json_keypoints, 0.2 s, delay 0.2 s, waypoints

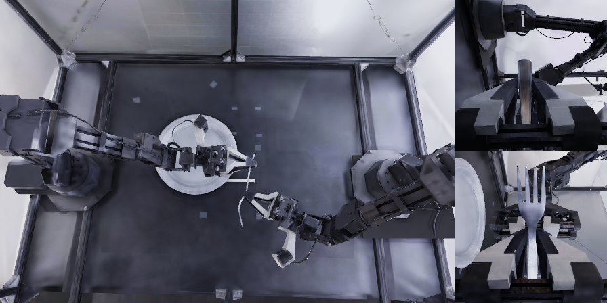R -68 -38 183, 40 91 0, -1 1 100, 7. L 12 -49 183, -3 -100 -1, 0 -1 100, 13. Camera -161 0 875, 28 2 -96, 2 -100 -1
{"right": {"points": [-116.3, -147.4, 183.3, -67.8, -37.7, 169.4, -68.0, -37.5, 196.5]}, "left": {"points": [16.0, 71.0, 184.7, 12.3, -49.2, 199.5, 12.3, -48.7, 166.5]}}

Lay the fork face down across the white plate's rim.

{"right": {"points": [-116.4, -147.7, 183.5, -67.7, -38.0, 158.5, -68.1, -37.8, 208.3]}, "left": {"points": [16.0, 70.9, 185.4, 10.7, -49.2, 193.4, 10.7, -48.8, 173.4]}}
